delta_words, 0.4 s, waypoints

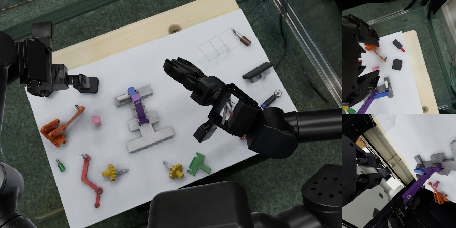R 12 842 390, -67 27 69, -66 -65 -38, 15. L -296 919 331, -1 100 8, 99 0 13, 82. Camera 1046, 1 96 28, 100 -1 0

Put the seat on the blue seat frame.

R right 0 tipaway 0 open 1 L left 16 down 7 away 9 tipnear 1 ccw 17 tipleft 2
